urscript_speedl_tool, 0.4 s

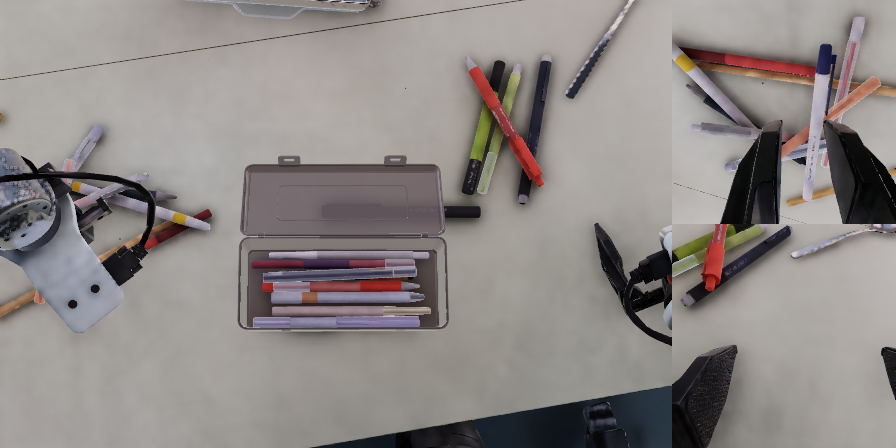R 282 809 177, -26 44 86, 92 -15 36, 82. L -227 764 141, 1 100 -1, -80 0 -60, 24. Camera 844, 0 98 21, 100 0 0

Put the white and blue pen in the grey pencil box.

speedl(in_tool([0.000, 0.000, 0.000, 0.00, 0.00, 0.00]), a=5) # right
rq_move(0) # right
speedl(in_tool([-0.002, 0.005, 0.001, 0.00, 0.01, 0.02]), a=5) # left
rq_move(181) # left
